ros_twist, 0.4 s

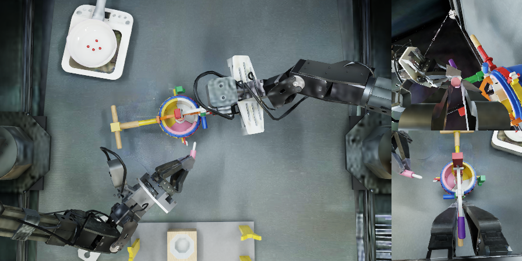R 97 -37 142, -11 63 -77, 98 18 0, 5. L -18 20 143, 72 -68 -12, 19 36 -91, 10. Camera 0 7 849, 7 0 -100, 0 -100 0

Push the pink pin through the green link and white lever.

right_twist: {linear: {x: 0.000, y: 0.000, z: 0.000}, angular: {x: 0.00, y: 0.00, z: 0.00}}
right_gripper: {position: 0.000}
left_twist: {linear: {x: 0.076, y: -0.065, z: -0.030}, angular: {x: -0.76, y: 0.27, z: 0.62}}
left_gripper: {position: 0.000}
